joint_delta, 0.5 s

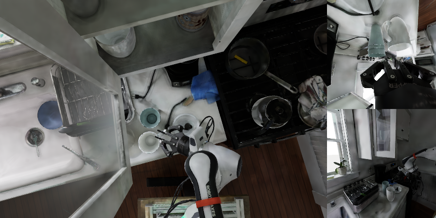R joints -9 -24 5 -154 77 129 -115, 464 110 204, 43 71 -56, -84 54 4, 23. Camera 499 82 1164, 7 -1 -100, -18 -98 -1

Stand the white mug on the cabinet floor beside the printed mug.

R515427477408518445415505
